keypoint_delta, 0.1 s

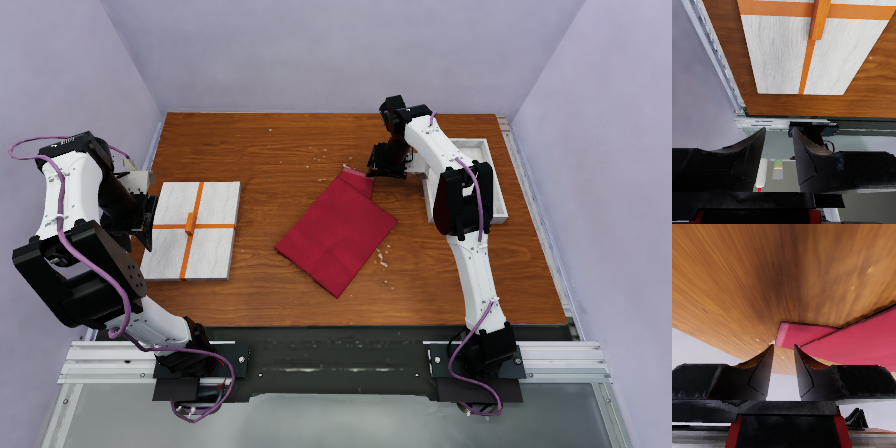R 116 801 632, -14 98 14, -17 12 -98, 31. L -420 697 338, 1 100 -2, 100 -1 2, 41. Camera 844, 1 87 49, 100 -2 0

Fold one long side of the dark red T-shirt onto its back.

R501502502497500498499500507 L500500500496500500505500500
